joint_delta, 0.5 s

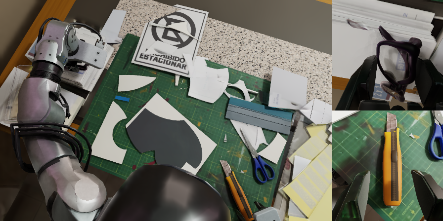R joints 27 -27 -19 -42 -1 27 64, 142 -181 54, 46 52 -72, 74 -67 -1, 47. L joints -63 74 -44 53 17 -9 -78, 277 410 83, 4 16 -99, -97 -23 -7, 39. Camera 98 30 718, 26 14 -96, 47 -88 0

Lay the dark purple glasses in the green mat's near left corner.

R500500500500500500500499 L522549520394467557464461
